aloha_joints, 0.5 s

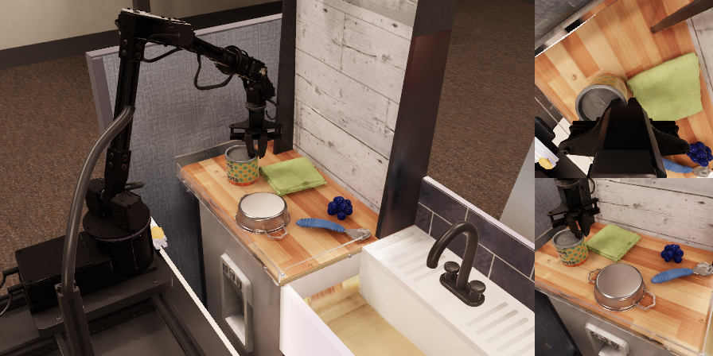R joints 24 20 14 1 57 -39, 312 137 63, 0 0 -100, 88 -47 0, 9. Camera -156 -729 630, 42 73 -54, 87 -50 0
[0.415, 0.341, 0.237, 0.012, 0.999, -0.678, 0.18]

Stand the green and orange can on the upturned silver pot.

[0.343, 0.211, 0.258, 0.008, 1.104, -0.730, 0.00]
